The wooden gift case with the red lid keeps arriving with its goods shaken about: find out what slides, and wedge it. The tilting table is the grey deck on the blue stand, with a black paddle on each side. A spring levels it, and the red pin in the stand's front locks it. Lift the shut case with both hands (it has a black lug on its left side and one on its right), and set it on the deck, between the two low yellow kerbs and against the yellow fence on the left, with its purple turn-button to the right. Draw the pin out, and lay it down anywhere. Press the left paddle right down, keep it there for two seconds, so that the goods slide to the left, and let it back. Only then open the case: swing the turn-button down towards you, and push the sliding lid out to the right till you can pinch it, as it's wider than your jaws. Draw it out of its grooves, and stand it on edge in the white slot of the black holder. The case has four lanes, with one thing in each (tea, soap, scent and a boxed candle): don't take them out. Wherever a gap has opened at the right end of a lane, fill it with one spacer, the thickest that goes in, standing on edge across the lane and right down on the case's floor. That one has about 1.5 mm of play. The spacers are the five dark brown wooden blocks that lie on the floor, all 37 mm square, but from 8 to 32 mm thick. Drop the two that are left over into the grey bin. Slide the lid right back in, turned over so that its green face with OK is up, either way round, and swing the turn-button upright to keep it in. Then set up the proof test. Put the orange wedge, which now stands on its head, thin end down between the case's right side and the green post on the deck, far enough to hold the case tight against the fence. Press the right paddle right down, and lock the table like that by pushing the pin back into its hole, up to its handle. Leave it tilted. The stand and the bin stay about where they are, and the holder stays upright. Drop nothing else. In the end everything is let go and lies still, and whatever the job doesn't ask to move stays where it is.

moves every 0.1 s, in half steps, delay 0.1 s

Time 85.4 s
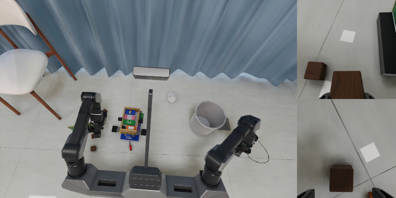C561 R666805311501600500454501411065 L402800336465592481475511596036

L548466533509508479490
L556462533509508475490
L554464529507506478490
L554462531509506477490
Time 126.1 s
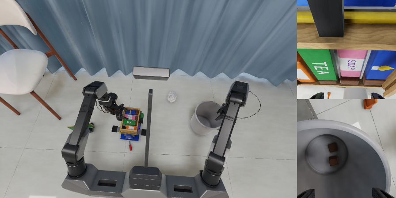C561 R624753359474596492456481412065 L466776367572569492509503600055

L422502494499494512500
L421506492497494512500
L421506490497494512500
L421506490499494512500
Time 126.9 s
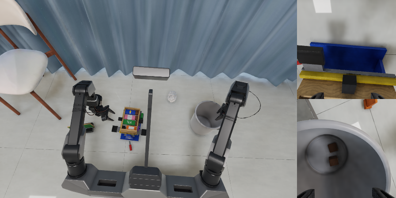C561 R624753359474596492456481412065 L436778365560580496502503600055

L421508488497494512500
L423510488499492512500
L423510488499492514500
L421510486499494514500
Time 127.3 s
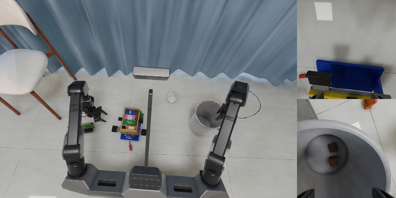C561 R624753359474596492456481412065 L422780363554584498498504600055

L423510488499494512500
L423510486499492512500
L421508488501492514500
L421508486499494514500
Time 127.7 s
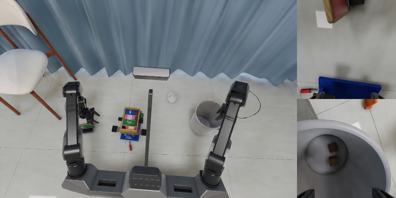C561 R624753359474596492456481412065 L407782361547588499494504600055

L423508488499494512500
L423508488501492512500
L423508486501492512500
L421508484501494514500
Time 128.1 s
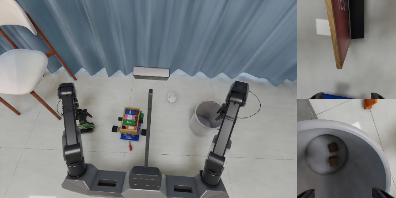C561 R624753359474596492456481412065 L393783358539592501490503599055

L421506486501494514500
L429506486501494512500
L451504489500496508500
L461504490498496506500
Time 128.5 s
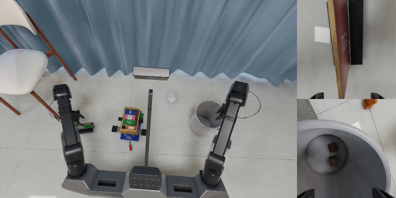C561 R624753359474596492456481412065 L379784356532595504487501599055

L463502492498496506500
L461502492500496506500
L467502492500496506500
L476502493
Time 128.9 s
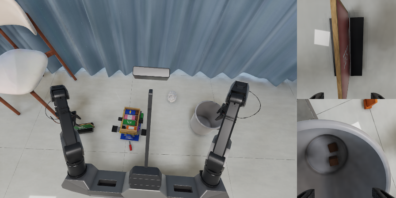C561 R624753359474596492456481412065 L372785355528596504485500599055

L480502495500498504500
L480500495
L482500495500498504500
L482502497
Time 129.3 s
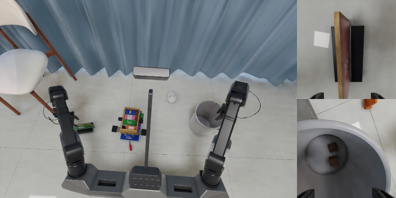C561 R624753359474596492456481412065 L369785354526596505484500599055

L484502497
L488500497
L492500496
hold
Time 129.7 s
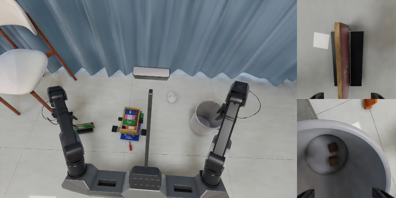C561 R624753359474596492456481412065 L367785354525597505483499599055

hold
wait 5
L506516496506500504480
L509530489512500505480
L519534479510498501489
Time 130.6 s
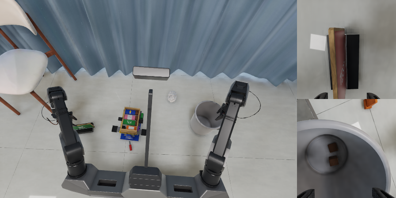C561 R624753359474596492456481412065 L365787355522597510484494599041

L521530477506498500500
L519524489
L518520495
L514518499
